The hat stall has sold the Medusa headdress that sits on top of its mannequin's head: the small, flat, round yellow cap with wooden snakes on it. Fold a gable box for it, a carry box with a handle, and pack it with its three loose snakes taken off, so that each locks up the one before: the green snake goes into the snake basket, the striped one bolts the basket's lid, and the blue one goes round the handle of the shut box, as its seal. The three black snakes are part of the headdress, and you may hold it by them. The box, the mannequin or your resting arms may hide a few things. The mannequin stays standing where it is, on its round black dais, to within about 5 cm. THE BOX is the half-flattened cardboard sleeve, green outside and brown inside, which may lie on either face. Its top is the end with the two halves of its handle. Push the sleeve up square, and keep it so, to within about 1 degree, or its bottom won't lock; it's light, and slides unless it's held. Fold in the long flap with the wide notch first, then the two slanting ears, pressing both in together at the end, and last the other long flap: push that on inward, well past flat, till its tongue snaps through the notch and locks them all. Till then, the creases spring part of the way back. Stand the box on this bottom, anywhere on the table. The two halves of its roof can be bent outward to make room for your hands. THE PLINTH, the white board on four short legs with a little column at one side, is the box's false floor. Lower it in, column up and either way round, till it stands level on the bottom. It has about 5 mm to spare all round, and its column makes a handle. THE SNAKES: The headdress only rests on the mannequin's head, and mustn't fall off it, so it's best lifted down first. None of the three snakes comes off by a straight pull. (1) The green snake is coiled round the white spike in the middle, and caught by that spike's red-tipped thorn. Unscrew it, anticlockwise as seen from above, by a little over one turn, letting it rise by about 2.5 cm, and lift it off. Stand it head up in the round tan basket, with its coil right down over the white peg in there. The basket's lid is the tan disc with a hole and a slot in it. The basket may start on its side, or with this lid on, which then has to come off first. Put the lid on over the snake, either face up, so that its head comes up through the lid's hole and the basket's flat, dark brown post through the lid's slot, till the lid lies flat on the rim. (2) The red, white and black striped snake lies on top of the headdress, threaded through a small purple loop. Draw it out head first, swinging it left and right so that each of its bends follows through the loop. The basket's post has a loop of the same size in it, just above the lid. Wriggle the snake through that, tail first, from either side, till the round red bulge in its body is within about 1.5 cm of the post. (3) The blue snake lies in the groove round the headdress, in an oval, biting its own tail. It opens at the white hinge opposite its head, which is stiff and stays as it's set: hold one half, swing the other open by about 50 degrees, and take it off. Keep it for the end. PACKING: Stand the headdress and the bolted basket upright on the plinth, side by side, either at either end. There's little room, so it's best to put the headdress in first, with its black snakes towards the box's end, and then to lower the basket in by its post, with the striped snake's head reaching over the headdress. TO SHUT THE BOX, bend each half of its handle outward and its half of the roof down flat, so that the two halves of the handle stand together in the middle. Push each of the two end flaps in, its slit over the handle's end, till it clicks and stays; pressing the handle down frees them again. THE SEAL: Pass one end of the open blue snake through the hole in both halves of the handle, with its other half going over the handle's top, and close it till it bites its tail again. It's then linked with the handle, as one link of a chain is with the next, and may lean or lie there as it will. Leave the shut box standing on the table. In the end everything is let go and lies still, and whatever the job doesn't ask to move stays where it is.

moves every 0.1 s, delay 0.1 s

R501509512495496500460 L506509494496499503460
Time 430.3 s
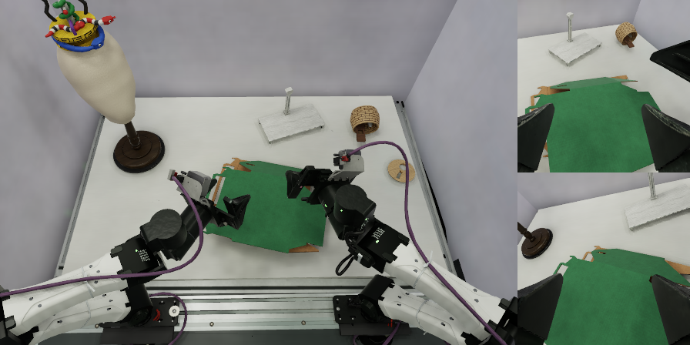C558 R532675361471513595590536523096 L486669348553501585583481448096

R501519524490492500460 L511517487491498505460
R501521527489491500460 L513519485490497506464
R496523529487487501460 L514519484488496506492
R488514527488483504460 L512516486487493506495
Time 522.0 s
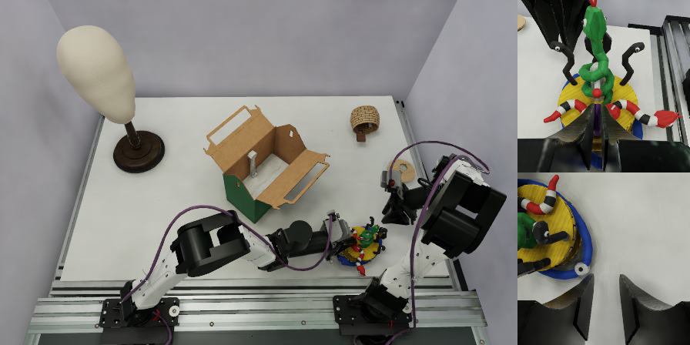C558 R594726353429570507525516596028 L571721333598505517518497402007

R492490483494499504500 L506499503
R492490483494499504500 L506502503
R492490483494499504500 L506504503
R492490482493499504500 L505503503
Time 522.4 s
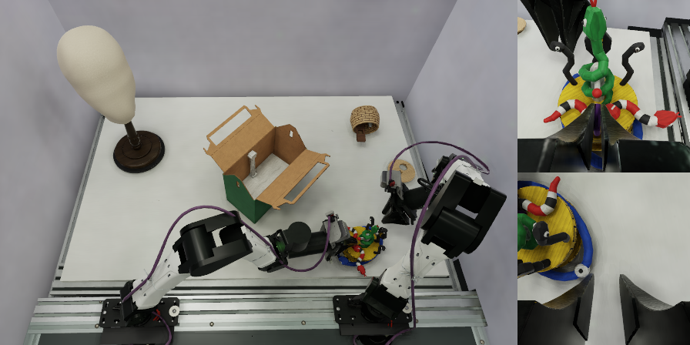C558 R594726353429570507525515596028 L572722333598502517517498402007

R491490482493499504500 L504503503
R491490482493499504500 L504502503
R491490482493499504500 L504502503
R491490482493499504500 L504502503
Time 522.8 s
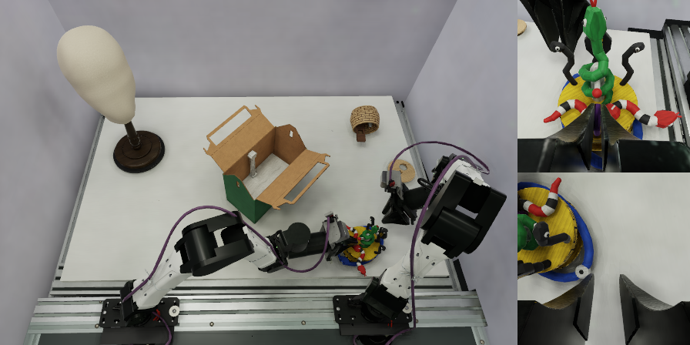C558 R594726353429570507525515596028 L572722333598501517517498402007

R491489482493499504500 L504502503
R491489483493499504500 L504502503
R492489484494500504500 L503502503
R492490486495500504500 L502502502
R492490486495500504500 L501502501
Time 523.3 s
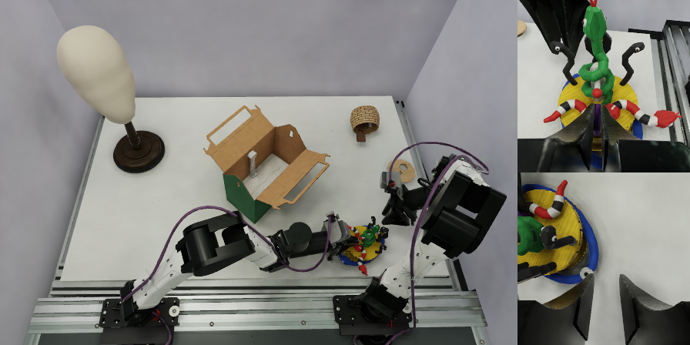C558 R594726352429570506524517596028 L573722333598501517517498402007

R492490487495500504500 L500502501
R493490487495500504500 L500502501
R493489487495500504500 L500502501
R493490487495500504500 L500502501
R493490487495500504500 L500502501
R493490487495500504500 L500502501
R493490487495500504500 L500502501
R493490487495500504500 L500502501
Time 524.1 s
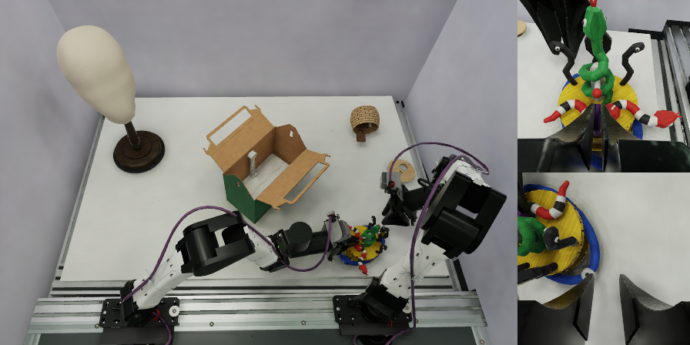C558 R594726352429570506524516596028 L573722334598501517517498402007

R493490487494500504500 L499502500
R492490487494501504500 L499502500
R493490488495501504500 L499502500
R494491490496500503500 L499502500
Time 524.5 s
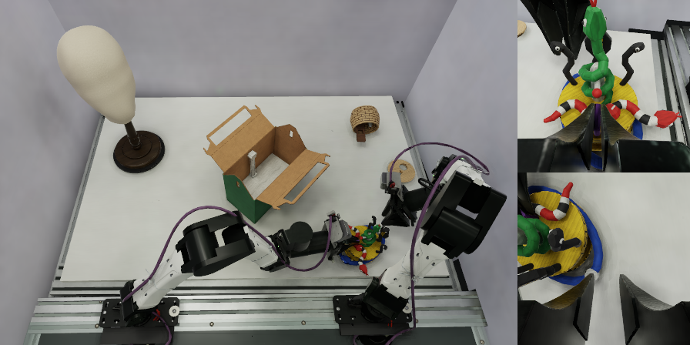C558 R593726351428569505523517596028 L573722334598501517517498402007

R494491490496500503500 L499502500
R494492490496500503500 L499502500
R494492490496500503500 L499502500
R494492491496500503500 L499502501
R490497491497498503500 L499502500
R486502491497496502500 L500503500
R482507491498495502500 L500503500
R482510495500493501500 L500502500
R486507498501494500500 L500502500
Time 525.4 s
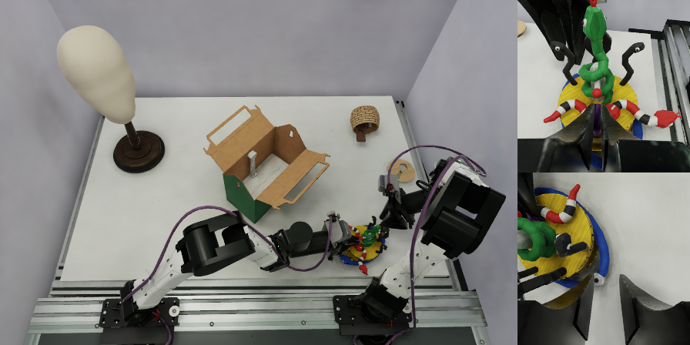C558 R591728349427568503522519596028 L573722334598501517517498402007

R488507499502495500500 L500502500
R490507499501496500500 L500503500
R490507498500496500500 L500502500
R491504499500496501500 L500502500
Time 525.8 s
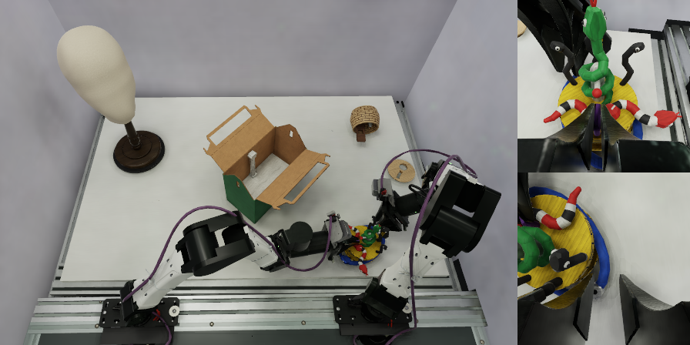C558 R589731350428569501518517597028 L573722334598501517517498402007

R493504498 L500502500
R494506496 L500502500
R494508495498499502500 L500503500
R494509495497499502500 L500502500
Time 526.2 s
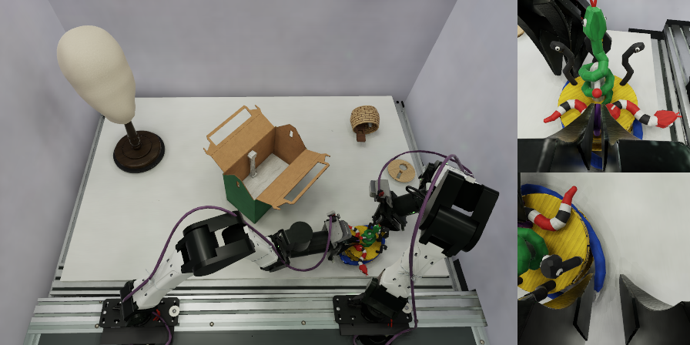C558 R588733350429570502516514598028 L573722334598501517517498402007

R494508495497499502500 L500502500
R495506496497499502500 L499503500
R494505495496499503500 L499503500
R494504495496499503500 L499502500
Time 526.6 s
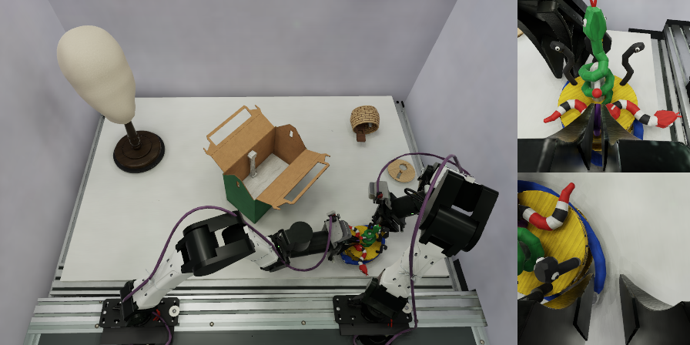C558 R588734350429570502516513598028 L573722334598501517517498402007

R494503495496499503500 L500502500
R494502495496499503500 L500502500
R494502495496499503500 L499502500
R494502495496499503500 L500502500
R494502495496499503500 L500502500
R494502495496499502500 L499502500
R494502495496499502500 L499503500
R494501495496499502500 L499502500
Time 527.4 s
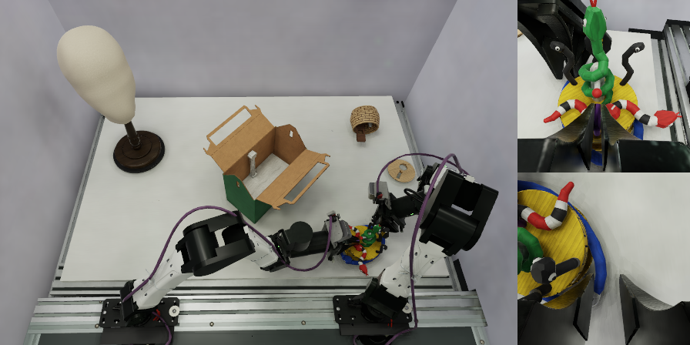C558 R588735350429570502516514598028 L573722334598501517517498402007

R495501496497499502500 L499502500
R495501496497499502500 L500502500
R495501496497499502500 L499502500
R495501496497499502500 L499502500
R495501496497499502500 L499503500
R495500496497499502500 L500502500
R495499496497499502500 L499502500
R497498497 L499502500
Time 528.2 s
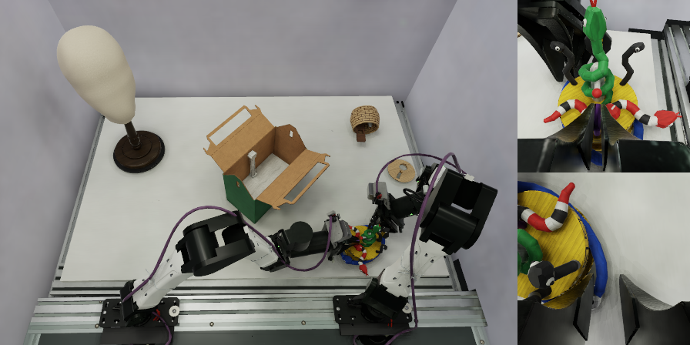C558 R588735350428570501516515598028 L573722334598501517517498402007

R497498497 L499503500
R498498497 L499502500
R498498497 L499502500
R498498497 L499502500
R498498497 L499502500
R498498497 L499502500
R498498498 L499502500
R499498499 L499502500
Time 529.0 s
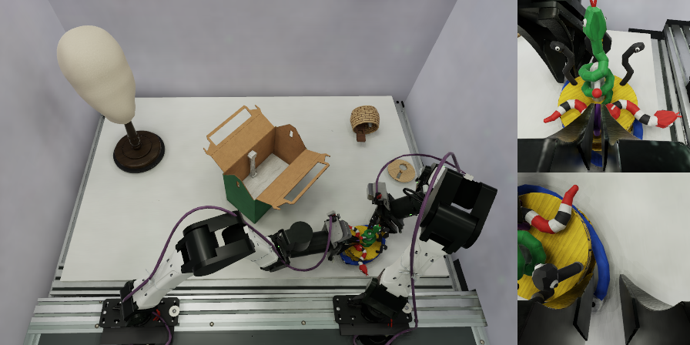C558 R587735349427569499515517597028 L573722334598501517517498402007

R500499500500500500473 L499502500
R500499500500500500473 L499502500
R500499501500500500483 L499502500
R500499501500500499487 L500502500
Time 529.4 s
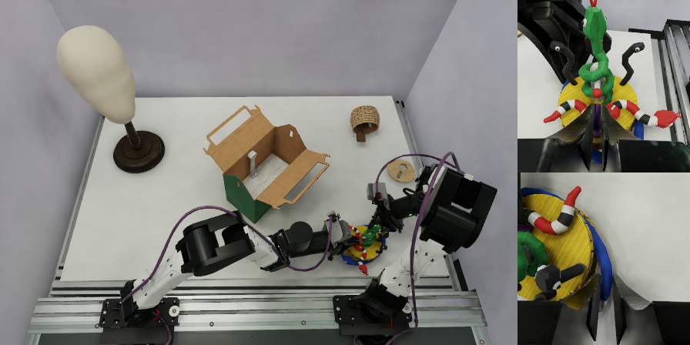C558 R587735349427568499515518597013 L573722334598501517517498402007

R501499501500500499487 L499502500
R501499501500500499487 L499502500
R504496504498502500490 L501501495500502500494
R507493506496503500490 L503500490500504500494
R508493509496509500490 L504499485499505500494
R507492512497515499490 L505499480499507499494
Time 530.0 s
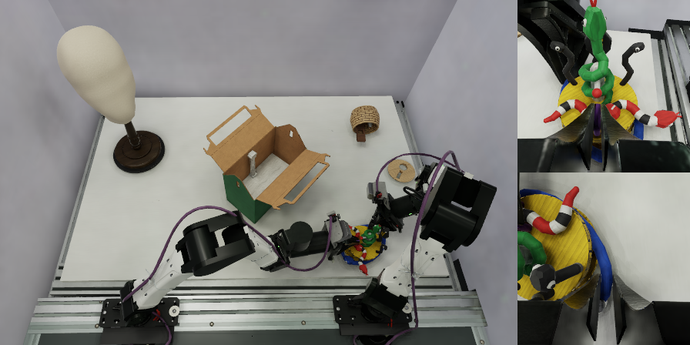C558 R587735350427568498515519597013 L573722334599501517517498401007

R505491511498520500490 L505499481499507499494
R504491515500523500490 L505498483499506499494
R504490517502526500490 L504499483499506499494
R504489520504528500490 L504499483499506499494
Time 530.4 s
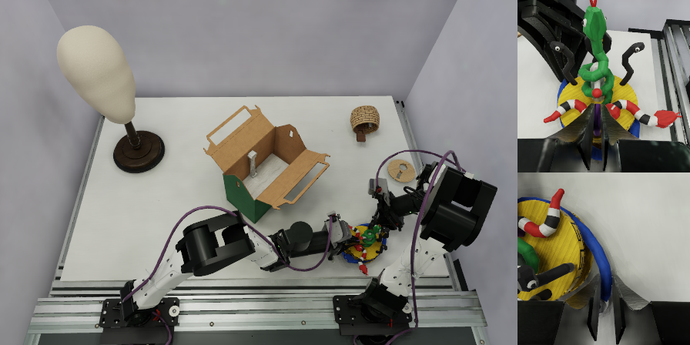C558 R588735350428569502525524594012 L573722334599501517517499401007

R504488523505529501490 L504499483499506499494
R503488526506530502490 L504499483499506499494
R503488527507530503490 L504499483499506499494
R502487529508530504490 L504499483499506499494
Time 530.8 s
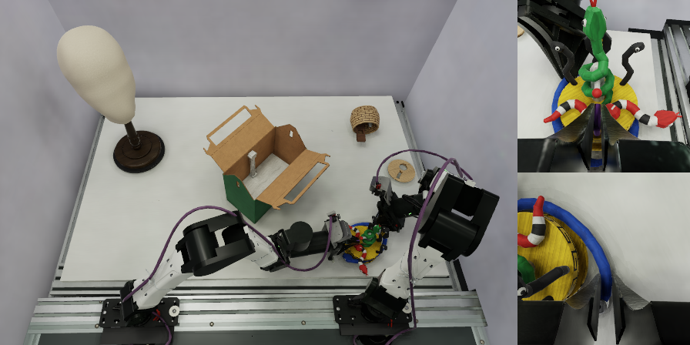C558 R589735351433573514544525586012 L573722334599501517517499401007

R502487529509529505490 L504499484499506499494
R502487530509529505490 L504498484499506499494
R503486530510529505490 L504499485499505499494
R504486530510528504490 L504499485499505500494
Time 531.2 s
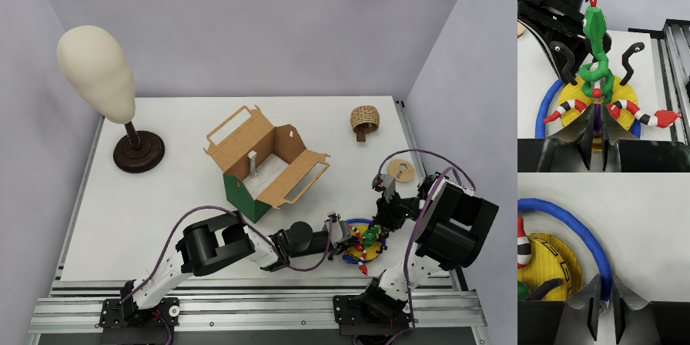C558 R589736353439574527563525574012 L573722333599501517517499401007

R504485530511528505490 L504499486499505500494
R504485531511528504490 L503498487499505499494
R504485530511521504490 L503499487499505499494
R504485528511515504490 L503499487499505500494
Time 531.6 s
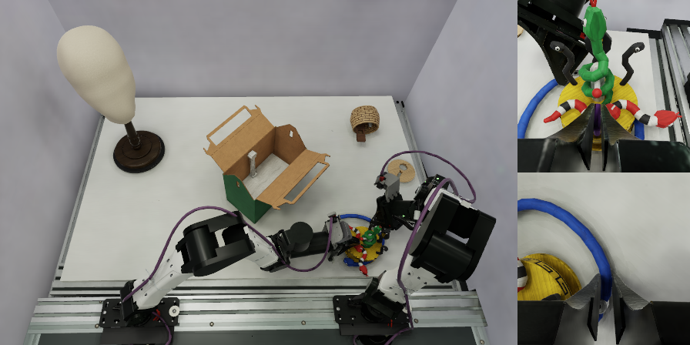C558 R590736354447575540578525558012 L573722333599501516516499401007

R505485526511509503490 L503499487499505500494
R505485524512507502490 L503499486499505499494
R504486524512505502490 L504499486498505499494
R504486523512505502490 L504499486498505499494
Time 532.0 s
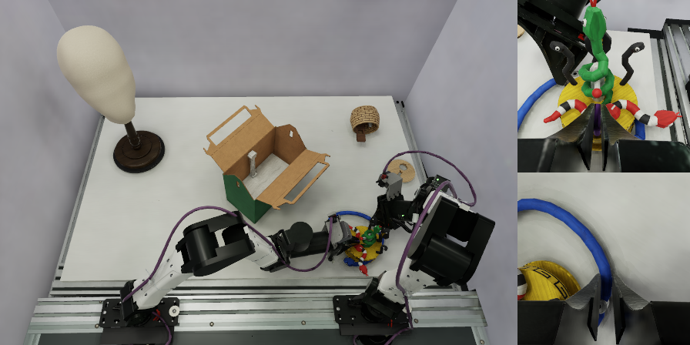C558 R590736355449574543581526553012 L573722333599501517517499401007

R504486523512504501490 L504499486498505499494
R504486523512504501490 L504499486498505499494
R502486521512496501490 L501501494498503500494
R500487519512488501490 L498504502499500501494
R499488517511481501490 L495506509499497502494
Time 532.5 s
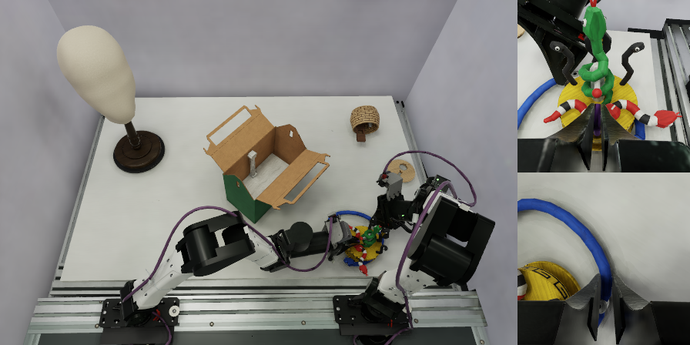C558 R590736355448574543581526553012 L573722333599501516516499401007

R498489515511476501490 L492509518499494503494
R496490510510473501490 L492509518499494502494
R493491505508471501490 L493509518499494502494
R493492503507471500490 L493509516499494502494
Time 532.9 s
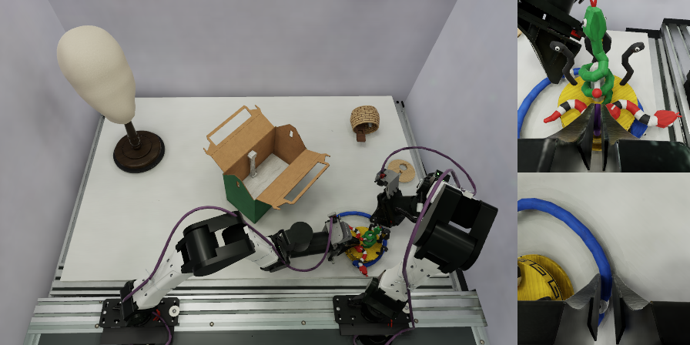C558 R590736357439572533568525569012 L573722333599501516516499401007

R493493502507471500490 L493508515499494502494
R500491512507475500490 L493508515499494502494
R508490523506480500490 L493509516499494502494
R513490533505483499490 L493508516499494502494
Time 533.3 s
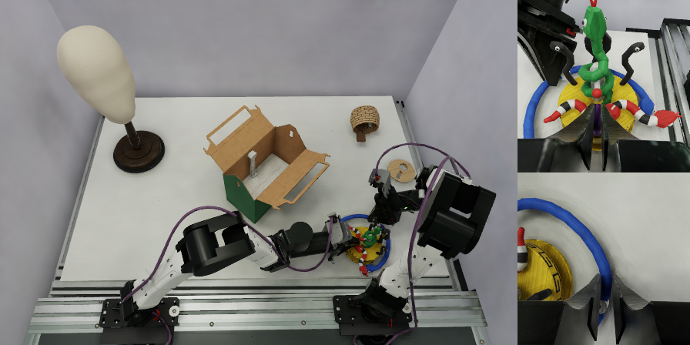C558 R588735358431570518547525585012 L573722333599501516516499401007

R514491536504485499490 L493508516499494502494
R510491535503485499490 L493509516499494502494
R508492534502486499490 L493508516499494502494
R506491534502487499490 L493509516499494502494
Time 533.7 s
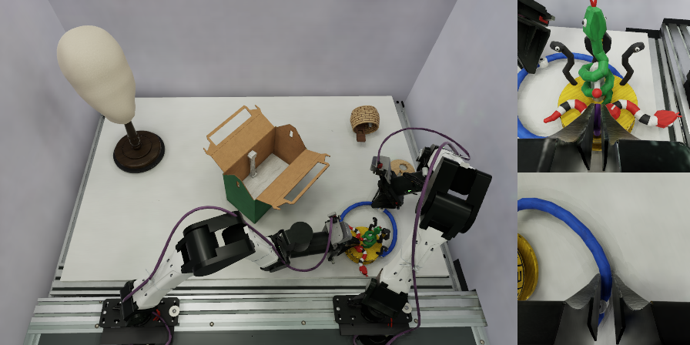C558 R592734370429570509534522592012 L573722333599501516516499401007

R504491534502487499490 L493508516499494502494
R502486536501494499490 L493508516499494502494
R499483539501502500490 L493508516499494502494
R498479540500508500490 L493509516499494502494
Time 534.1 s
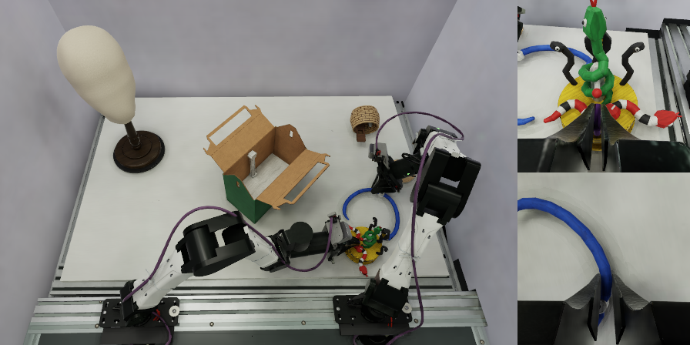C558 R593733382429570503523520595012 L573722333599501516516499401007

R498481531500509500490 L493508516499494502494
R496480534499513502490 L494508515499494502494
R493479536499516503490 L494508515499494502494
R492475546500519503490 L494509515499494502494
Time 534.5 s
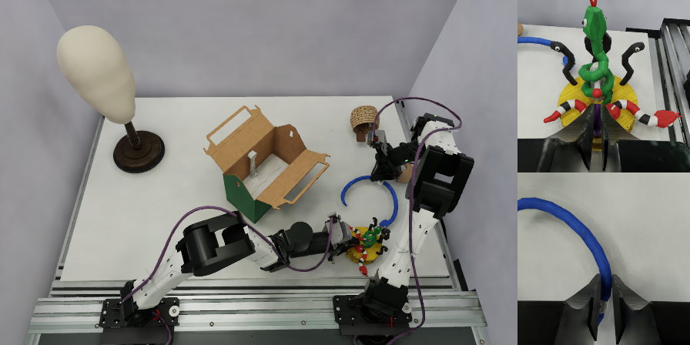C558 R593730391431572506529520594012 L573722333599501516516499401007

R492478538501516503490 L493508515499494502494
R492479539503520503490 L494508515499494502494
R493480539503524504490 L494508515499494502494
R495482540504528503490 L493508515499494502494
